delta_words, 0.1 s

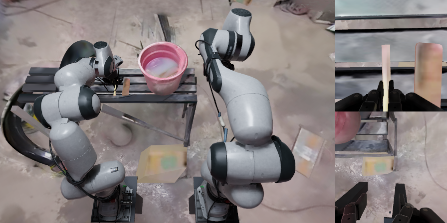R 228 789 598, -7 100 -5, 100 7 -1, 56. L -336 1085 767, 0 100 0, 100 0 -1, 12. Camera 2039, 0 88 47, 100 0 0

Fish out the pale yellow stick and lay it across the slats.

R right 0 tipaway 0 close 1 L right 0 close 9
